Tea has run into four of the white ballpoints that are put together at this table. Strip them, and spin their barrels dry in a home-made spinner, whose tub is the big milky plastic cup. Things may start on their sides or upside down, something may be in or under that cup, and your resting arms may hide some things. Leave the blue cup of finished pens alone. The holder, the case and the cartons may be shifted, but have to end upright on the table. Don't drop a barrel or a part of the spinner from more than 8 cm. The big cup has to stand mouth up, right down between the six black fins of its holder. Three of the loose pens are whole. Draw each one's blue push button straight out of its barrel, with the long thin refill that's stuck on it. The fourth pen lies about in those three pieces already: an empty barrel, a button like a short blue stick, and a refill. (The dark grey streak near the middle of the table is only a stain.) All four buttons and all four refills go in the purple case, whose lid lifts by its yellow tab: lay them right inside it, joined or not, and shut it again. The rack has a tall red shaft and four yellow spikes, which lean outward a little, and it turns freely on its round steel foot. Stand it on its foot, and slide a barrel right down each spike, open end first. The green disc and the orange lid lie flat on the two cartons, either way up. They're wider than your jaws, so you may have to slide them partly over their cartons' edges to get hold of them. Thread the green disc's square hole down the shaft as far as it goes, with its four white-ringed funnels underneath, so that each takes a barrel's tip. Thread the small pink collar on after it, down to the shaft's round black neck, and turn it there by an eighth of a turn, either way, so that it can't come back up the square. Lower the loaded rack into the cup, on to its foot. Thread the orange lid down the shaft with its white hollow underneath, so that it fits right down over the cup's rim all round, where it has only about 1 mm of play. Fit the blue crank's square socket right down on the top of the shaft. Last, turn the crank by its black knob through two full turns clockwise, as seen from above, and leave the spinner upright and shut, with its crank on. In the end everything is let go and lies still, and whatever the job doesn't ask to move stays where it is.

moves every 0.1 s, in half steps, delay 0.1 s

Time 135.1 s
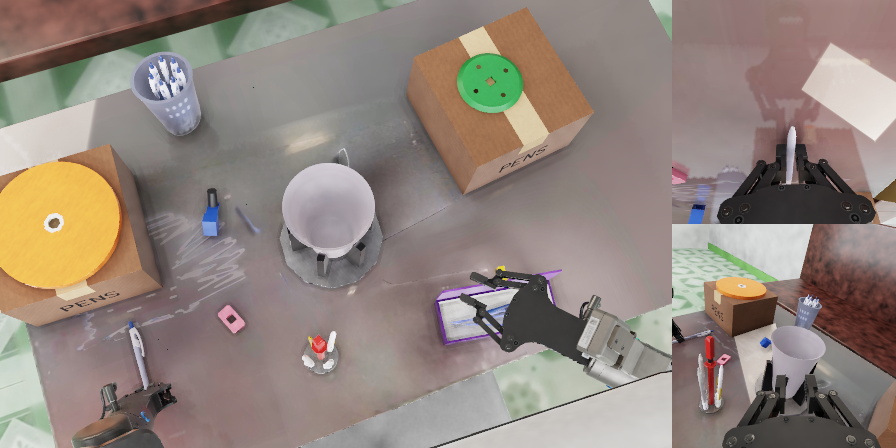C574 R535699289414514549545478587018e640629234 L434760265489594533405500467009e403631221

L506464499497498497491
L510426500495494495491
L525426514493484486491
L542448522489478479491
L547458528487478476491
L544458529489476477491
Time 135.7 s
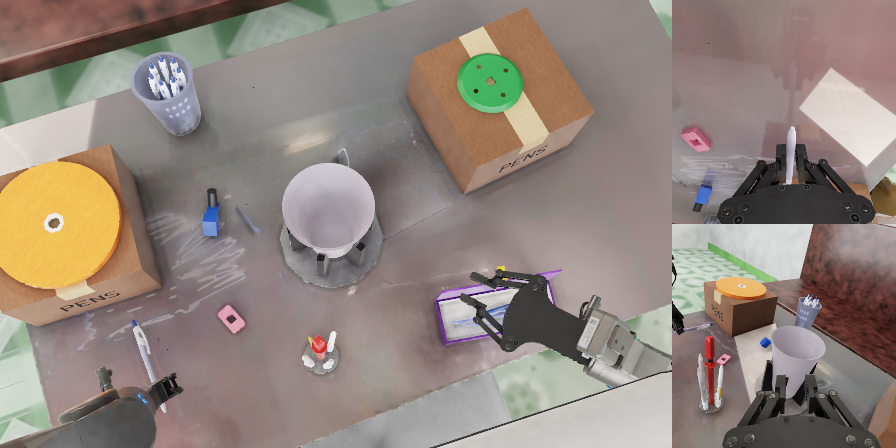C574 R535699289414514549545478587018e640629234 L441748266496597523410507456009e400624218

L543458527489476477491
L546458523488478474491
L544456523488478474491
L541456524487478476491e499500494
L540456524487478476491e499502494
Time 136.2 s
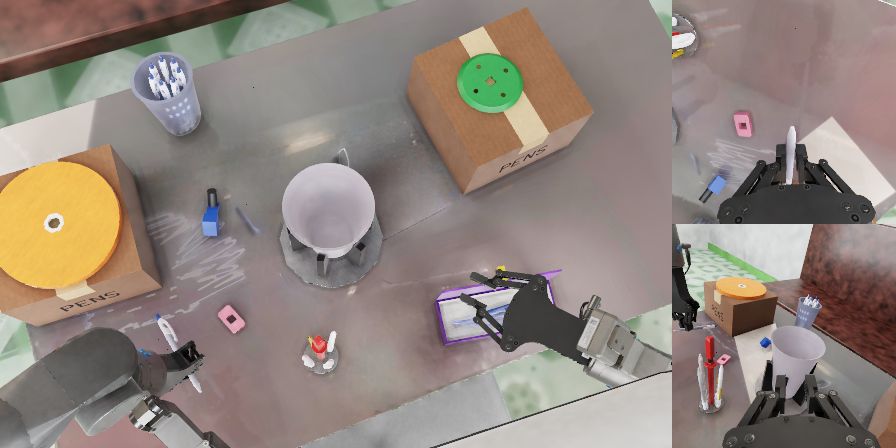C574 R535699289414514549545478587018e640629234 L453738270515598511425519437009e399622219

L540458520488476474491
L539458519488478474491
L536456521486478474491
L536456521486478474491
L536456521488480474491
